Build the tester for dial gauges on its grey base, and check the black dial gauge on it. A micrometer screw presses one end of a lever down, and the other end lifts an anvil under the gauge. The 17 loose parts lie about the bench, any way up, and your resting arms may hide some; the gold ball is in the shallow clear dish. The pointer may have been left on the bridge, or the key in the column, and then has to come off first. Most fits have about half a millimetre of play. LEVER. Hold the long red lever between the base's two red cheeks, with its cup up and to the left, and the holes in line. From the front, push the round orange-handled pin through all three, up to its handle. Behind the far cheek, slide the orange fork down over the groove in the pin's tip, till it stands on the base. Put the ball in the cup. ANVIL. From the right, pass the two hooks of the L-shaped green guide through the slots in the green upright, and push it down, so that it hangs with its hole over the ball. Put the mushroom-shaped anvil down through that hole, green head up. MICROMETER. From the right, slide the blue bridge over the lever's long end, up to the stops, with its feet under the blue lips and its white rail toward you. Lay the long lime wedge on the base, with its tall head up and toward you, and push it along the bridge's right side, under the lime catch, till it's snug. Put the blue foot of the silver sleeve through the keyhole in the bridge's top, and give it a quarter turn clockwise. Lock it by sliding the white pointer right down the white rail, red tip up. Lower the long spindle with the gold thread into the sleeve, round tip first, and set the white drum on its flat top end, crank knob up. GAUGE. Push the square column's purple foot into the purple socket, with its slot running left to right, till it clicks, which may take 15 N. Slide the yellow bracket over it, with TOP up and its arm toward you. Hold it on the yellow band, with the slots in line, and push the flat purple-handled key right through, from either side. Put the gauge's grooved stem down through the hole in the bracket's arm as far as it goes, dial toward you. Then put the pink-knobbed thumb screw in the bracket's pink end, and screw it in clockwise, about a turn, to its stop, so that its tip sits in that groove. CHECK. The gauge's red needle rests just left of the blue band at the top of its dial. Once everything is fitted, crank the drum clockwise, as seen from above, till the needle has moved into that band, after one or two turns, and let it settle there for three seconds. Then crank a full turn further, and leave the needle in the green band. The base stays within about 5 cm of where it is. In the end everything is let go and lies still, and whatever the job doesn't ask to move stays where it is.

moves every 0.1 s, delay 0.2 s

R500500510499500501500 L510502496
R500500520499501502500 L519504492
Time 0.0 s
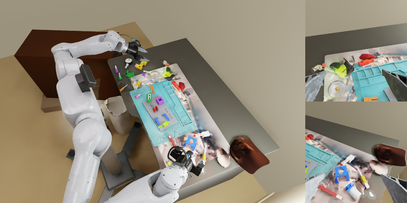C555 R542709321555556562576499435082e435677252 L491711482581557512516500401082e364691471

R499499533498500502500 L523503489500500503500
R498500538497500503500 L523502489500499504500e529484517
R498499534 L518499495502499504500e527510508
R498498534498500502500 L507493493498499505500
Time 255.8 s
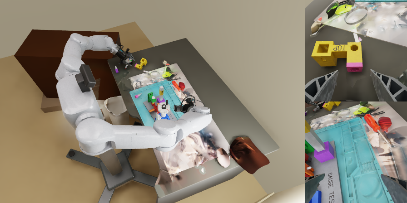C555 R541759419470565570595524519081e508682330 L462770529574566485452536420047e385684480

L514513497
L509508498
L503504500500499500465
L501502500500500500465
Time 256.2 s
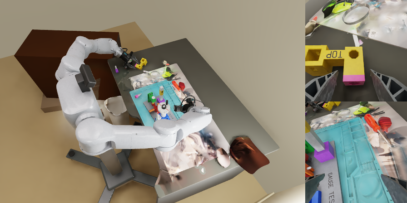C555 R541759419470565570595524519081e508682330 L468775527574566485452536420047e390689480

L500501501500500500477
L500500500500500500486
L500500500500500501486
L500500500500500501486
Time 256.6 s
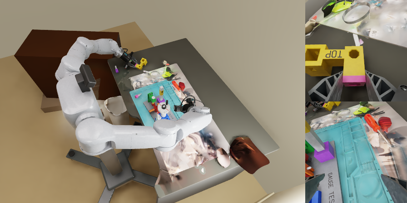C555 R541759419470565570595524519081e508682330 L468776527574566485452536420028e391689480

L500498500
L500496501
L500489500
L500482501
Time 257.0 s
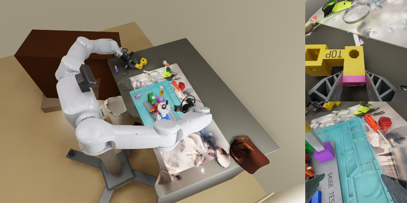C555 R541759419470565570595524519081e508682330 L469776527574566485452535420028e391689480

L502476503
L503474504
L504481503
L503489503
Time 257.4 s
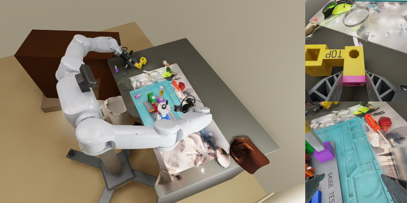C555 R541759419470565570595524519081e508682330 L467772527572567484451534420028e388686481

L503494502
L503494502
L503494503
L503494503
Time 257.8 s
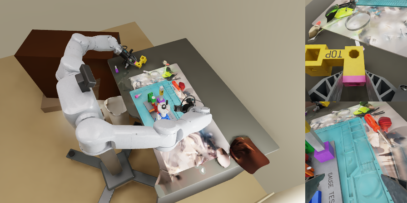C555 R541759419470565570595524519081e508682330 L468769527572567484451534420028e386684481

L502496502
L501498501
hold
hold
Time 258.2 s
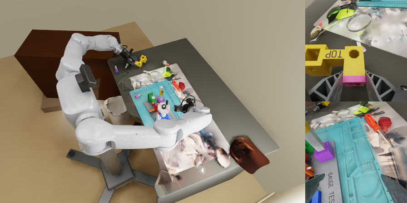C555 R541759419470565570595524519081e508682330 L468768527573567484451535420028e386684481

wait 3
R497491503499500500482 L503495491499501500490
R495481506499499500482 L506490482499502501490
R492471511500497498481 L509486473498504502490
R490469513500495497490 L511483469497506503490
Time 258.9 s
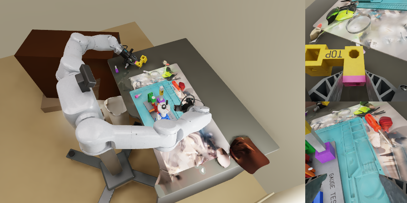C555 R540758419469565569595524519070e508680330 L469767525572567484451534420028e385682481

R489471513500495498495 L510484471497506503490
R488472515499494497500 L511484471497506503490
R484472517499493496500 L510484469497506504490
R482470520499492496500 L512482467497507503490
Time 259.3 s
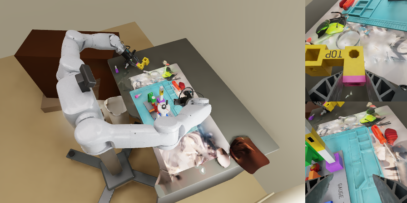C555 R537747424468567567595522524057e509673329 L472761514568570476444529423028e381678481

R489480513499495497500 L508488479498505502490
R488481515499495497500 L507489479498504502490
R484480517498494496500 L508487473497505504490
R480475522498492494500 L512482466496507504490
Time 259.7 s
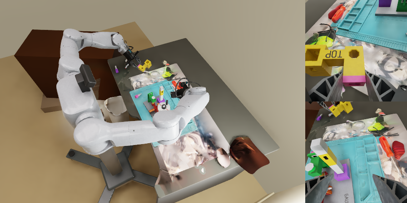C555 R531738430465569563593518531057e509666332 L476756503562572469437523426028e380676481

R487482515499494496500 L509488479498505502490
R486485516499494495500 L509489478498505501490
R482486520497494494500 L509487472497506503490
R476482526497492493500 L512483465497507504490
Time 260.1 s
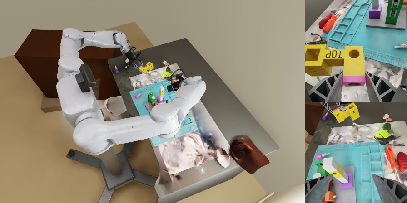C555 R526731436464573558591514539057e508661337 L478751494557573463431517430028e380675481

R484488518499494495500 L509489477498505502490
R485494517499495495500 L509489477498505502490
R482498520497494493500 L509487472497506504490
R475498526496492492500 L513482465496508503490
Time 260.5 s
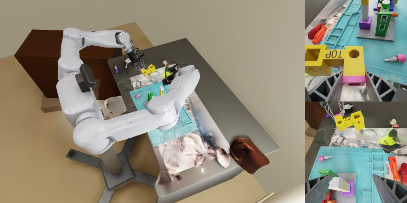C555 R519726444465577553589508546057e505657344 L481746484550575457426512434028e382675481

R483499518498495495500 L509488477498505502490e508506501
R489505512499498497500 L508489478498504502490e508507501
R494510509 L506492474497505504490
R492512509499498499500 L506493471497506504490
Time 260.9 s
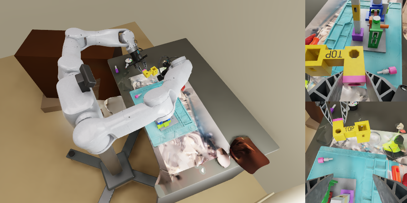C555 R512726451468582548586503552057e502655352 L485740474544575451421507439028e385675482

R493511507 L506493477497505503490
R495507505 L505493486498503501490
R498504502 L505495489
L504495489499502501490
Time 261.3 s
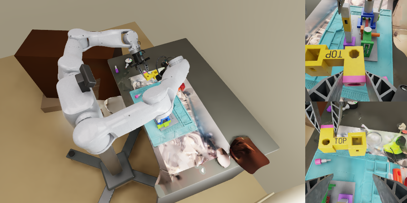C555 R510729454468582547585502553057e501657355 L487737465538575446417501444028e388677482

L504495488
L503496490
L502497492
L503497493499501501490
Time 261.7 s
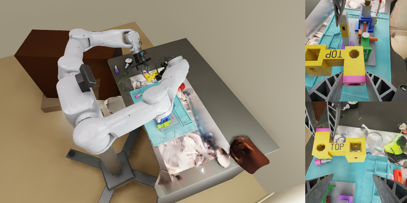C555 R510730455468582547585502553057e501657355 L488735462536575445417500445028e390677482

L503497493
L502497493
L502497494499502500490
L502498495
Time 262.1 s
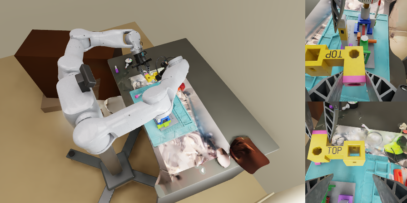C555 R510730455468583547585502553057e501658355 L489734460535576445416499445028e391677482

L501499497
hold
hold
hold
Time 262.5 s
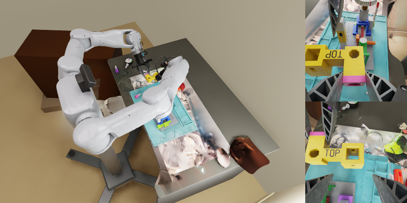C555 R510730455468583547585502553057e501658356 L489734458534575444415499447028e391677483

R496507505500500499500
R494513508
R493512506
R495511505
R496510506
R496510505
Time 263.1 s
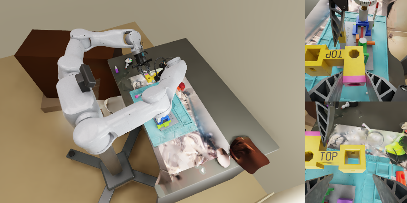C555 R508734457469583547585502553057e500660358 L489734458534575443415498447028e391677483

R497507504
R498506503
R498505503
R498503502
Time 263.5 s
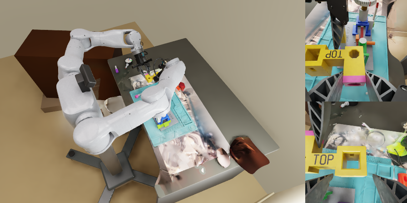C555 R507737459469583547585502553057e499662360 L489733458534575443415498447028e392677483

R498503502
R499504502
R498505503
R499503502
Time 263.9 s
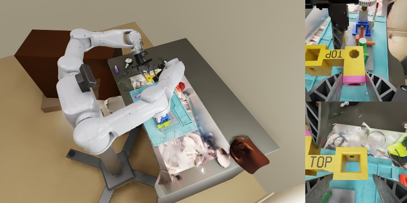C555 R506739460469583547585502553057e499663361 L489733458534575443415498447028e392677483

R499501501500499500463
R500500500500499500463
R500500500500500500476
R501500500500500499485
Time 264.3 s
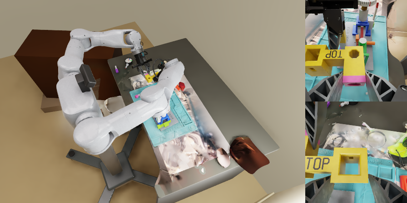C555 R506740460469583547584502553040e498664361 L489733458534575443415498447028e392677483

R501500500500500499485
R500500500500500500485
hold
hold
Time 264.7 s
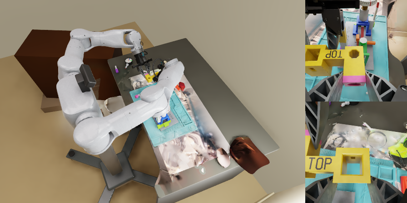C555 R506740460469583547584502554036e498664362 L489734458534575444415499447028e392677483

hold
hold
L500500499500500500515
L500500499500500500515
L500500500500500500512
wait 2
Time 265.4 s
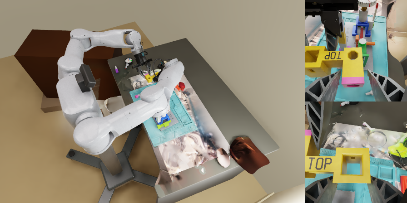C555 R506740460469583546584501554036e498664362 L489733458534575443415498447040e392677483

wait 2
L496492508
L491484514
L483489523505500502500
L476499527510501504500
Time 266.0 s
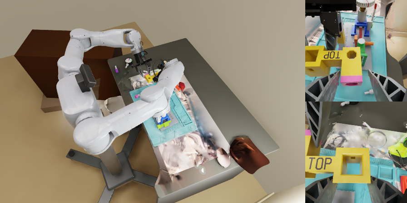C555 R506740460469583546584501554036e498664362 L488732459533575443415498448041e391677482

L480502520508500503500
L480508516511501505500
L475516518515503507500
L484510511510502505500
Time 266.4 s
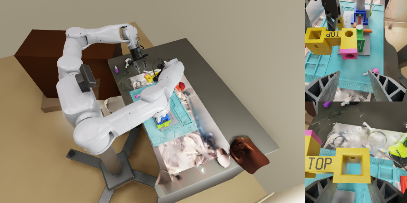C555 R506740460469583546584501554036e498664362 L480731468529582452415500448041e387674482

L483511512510502505500
L477516516515503507500
L483511510510502505500
L483510510510502505500
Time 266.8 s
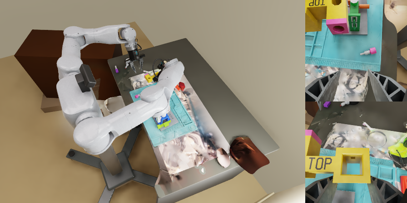C555 R506740460469583546584501554036e498664362 L473737475521592467413502451041e384673482

L477515517515503507500
L483511510510502505500
L483511510510502505500
L477515517515503507500
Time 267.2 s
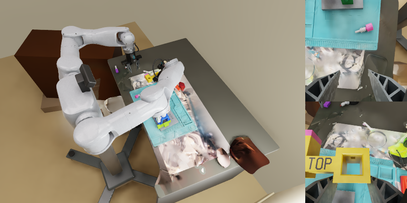C555 R506740460469583546584501554036e498664362 L465742480513598483411504455041e381672482

L472518517517503509500
L472519517517503509500
L471521516516503509500
L469522515516503510500
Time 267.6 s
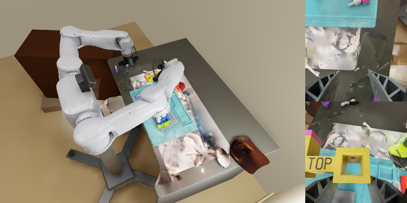C555 R506740460469583546584501554036e498664362 L458747488504600506409506459041e379672481

L469522515516503510500
L469522515516504510500
L469522515516504510500
L469522514516503510500
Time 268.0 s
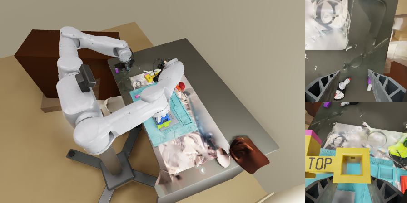C555 R506740460469583546584501554036e498664362 L448754497494595531407505464041e378673481

L471521512514503509500
L475519509511503508500
L479516507509502507500
L486512503505501505500
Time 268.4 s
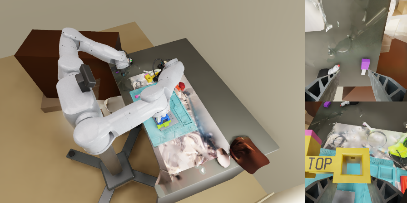C555 R506740460469583546584501554036e498664362 L437761504486584553405503469041e378674481

L489511503502501503500
L491510505502500502500
L490510505
L492509504501500502500
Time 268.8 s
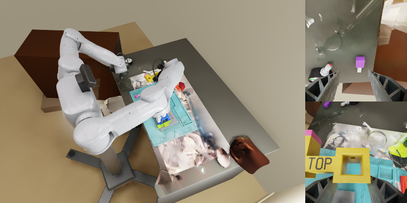C555 R506740460469583546584501554036e498664362 L433764507483579559404501471041e379676481

L492508503501501502500
L493507503501501501500
L492507503501500501500
L492507504502500502500
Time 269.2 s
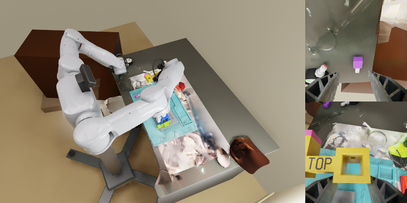C555 R506740460469583546584501554036e498664362 L431767509482577561404500472041e379676481

L493505502
L496504499
L497503498
L497503498
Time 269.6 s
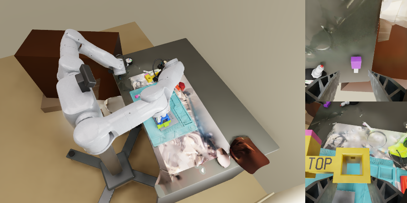C555 R506740460469583546584501554036e498664362 L430768510482576563404500472041e379677481

L497503499
L497502499
L498501499
hold
hold
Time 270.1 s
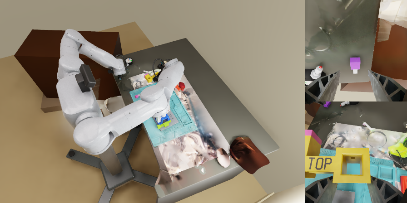C555 R506740460469583546584501554036e498664362 L429768510481576563404500472041e379677481

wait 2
L497507505
L495514511499500499500
L494519514
L494519516
L495515512
L497510507
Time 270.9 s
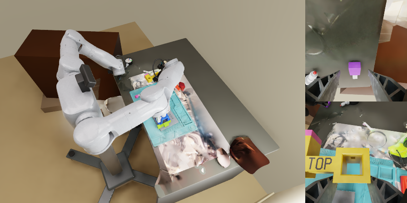C555 R506740460469583546584501554036e498664362 L428774514482576562404501472041e379677480

L499505503500500500466
L500502500500500500466
L501500500500500500479
L501500500500500500489
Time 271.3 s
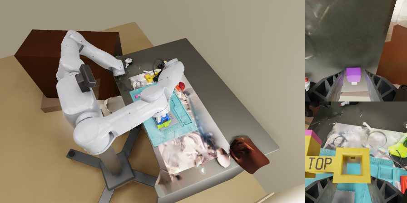C555 R506740460469583546584501554036e498664362 L427777517482576562404500472024e380679481

L501500499500500500489
L501500499500500500489
L501498500
L500496500
L500489500
L501482501
L504477503
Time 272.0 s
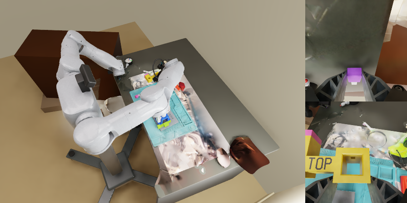C555 R506740460469583546584501554036e498664362 L426777516481576562404499472019e379678481

L504476503
L503484503
L503492503
L503496503
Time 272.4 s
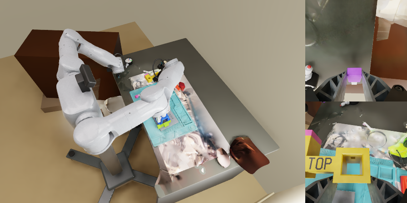C555 R506740460469583546584501554036e498664362 L426770516481576562404499472019e377676480

L503496503
L503496502
L503496502
L502497502
L501498501
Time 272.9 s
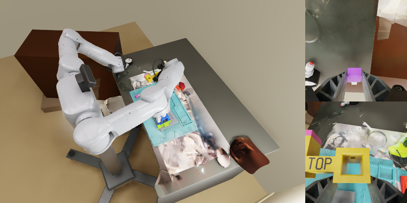C555 R506740460469583546584501554036e498664362 L426769517481576562404499472019e376675480

hold
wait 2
R503495492499501499490 L499489504
R505490484 L499478508
R509485478499502499490 L501468510503502500490
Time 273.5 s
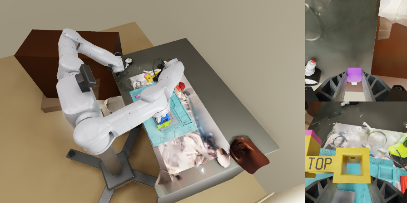C555 R506740460469583546584502554036e499663361 L426768517481576562404499472019e376675480

R511482475499503498490 L503465510505504501490
R509482476499503498490 L504467508505505501490
R511478470499503498490 L507465507508509502490
R513474463498504498490 L509462505511513504490
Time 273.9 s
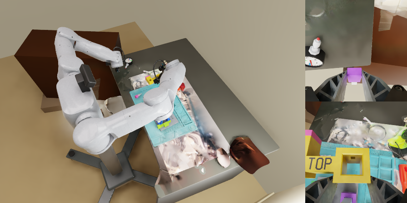C555 R508735451472585545586501551036e502657352 L427756521483573566403499476019e371672479

R514481466498504498490 L510465501512514505490
R512491472499503498490 L510469500513513504490
R506499484 L511473498513514504490
R503499494 L510476497512514506490
